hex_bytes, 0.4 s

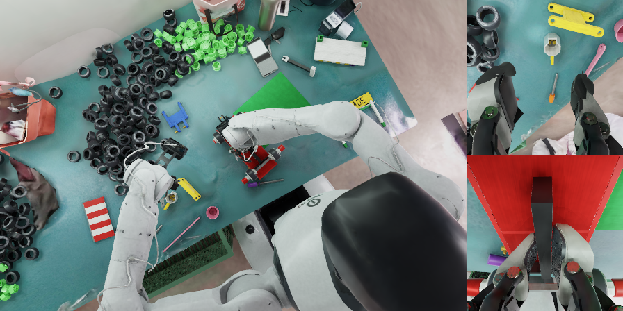R 56 1216 82, 14 98 -15, 75 0 66, 13. L -220 1009 -33, -1 100 -1, 85 0 -52, 49. Camera 1265, 0 100 4, 100 0 0

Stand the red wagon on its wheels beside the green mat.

7B17EF69D82B7F77F8FFF8958267C478D8C46ECC22
